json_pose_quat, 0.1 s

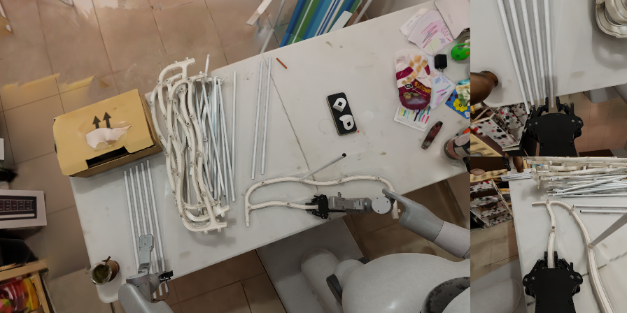R 271 -13 16, 39 75 -53, 89 -46 -1, 16. L 312 580 65, 0 0 -100, -28 -96 0, 19. Camera 366 258 1231, 17 -9 -98, -46 -89 0
{"right": {"position": [0.271, -0.013, 0.016], "rotation": [0.254, -0.749, -0.454, -0.411], "gripper": 0.016}, "left": {"position": [0.312, 0.580, 0.065], "rotation": [0.002, -0.990, 0.143, -0.001], "gripper": 0.019}}

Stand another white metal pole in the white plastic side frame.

{"right": {"rotation": [0.253, -0.749, -0.454, -0.412], "gripper": 0.000}, "left": {"position": [0.315, 0.580, 0.059], "gripper": 0.018}}
